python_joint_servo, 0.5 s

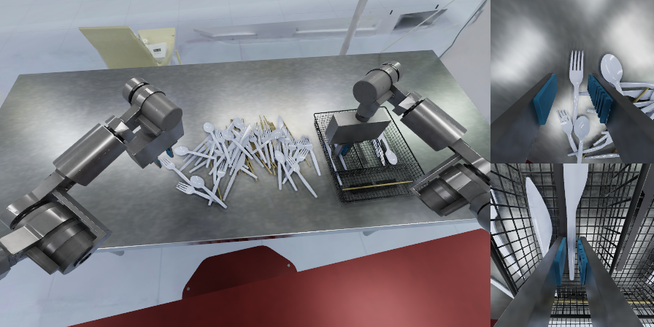R joints 144 -70 45 67 47 -101 -147, 405 -400 21, -1 0 -100, -8 -100 0, 14. L joints -133 -110 139 -55 -9 98 -89, 472 152 61, 15 13 -98, 62 -78 -1, 37. Torso joints 188. Base. Head -11 60. Camera 60 -17 657, 50 -10 -86, -21 -98 -1
right.servo_j([2.506, -1.220, 0.791, 1.172, 0.813, -1.755, -2.558])
right.gripper.move(0.014)
left.servo_j([-2.318, -1.922, 2.425, -0.960, -0.152, 1.705, -1.545])
left.gripper.move(0.037)
torso.move(0.188)
base.move(0.000, 0.000, 0.000)
head.move(-0.200, 1.048)

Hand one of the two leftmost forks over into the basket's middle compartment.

right.servo_j([2.517, -1.219, 0.797, 1.198, 0.820, -1.794, -2.551])
right.gripper.move(0.020)
left.servo_j([-2.325, -1.917, 2.435, -0.912, -0.159, 1.643, -1.530])
head.move(-0.198, 1.047)
